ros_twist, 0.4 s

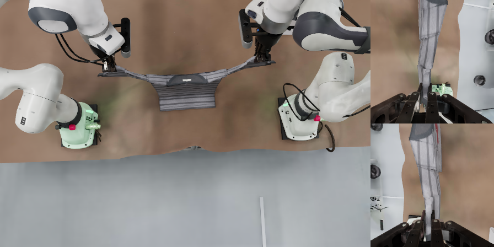R 103 -246 402, -17 4 -98, 99 2 -17, 12. L 89 258 401, -19 0 -98, -98 -4 19, 12. Camera -287 13 1303, 18 0 -98, -4 -100 -1

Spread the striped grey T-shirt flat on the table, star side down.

right_twist: {linear: {x: 0.094, y: 0.001, z: -0.071}, angular: {x: -0.01, y: 0.10, z: 0.00}}
right_gripper: {position: 0.000}
left_twist: {linear: {x: 0.093, y: 0.001, z: -0.070}, angular: {x: -0.01, y: 0.09, z: 0.00}}
left_gripper: {position: 0.000}
